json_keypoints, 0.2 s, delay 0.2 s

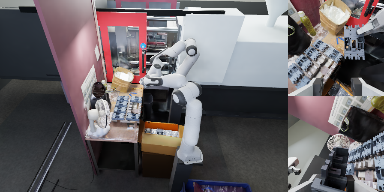R 404 -289 318, 53 83 -15, 29 -35 -89, 32. L 372 -110 404, 31 -33 -89, -81 -59 -6, 41. Camera 306 1344 1460, 5 -76 -64, -100 -7 0
{"right": {"points": [340.0, -388.4, 336.6, 396.6, -279.6, 341.4, 411.6, -297.7, 295.2]}, "left": {"points": [334.7, -70.2, 511.3, 347.3, -127.8, 402.5, 396.5, -92.2, 406.3]}}

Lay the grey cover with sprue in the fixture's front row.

{"right": {"points": [365.8, -300.6, 286.3, 421.9, -197.6, 318.8, 435.4, -201.0, 280.5]}, "left": {"points": [339.1, -72.7, 506.8, 353.1, -132.2, 399.1, 402.8, -96.0, 403.1]}}
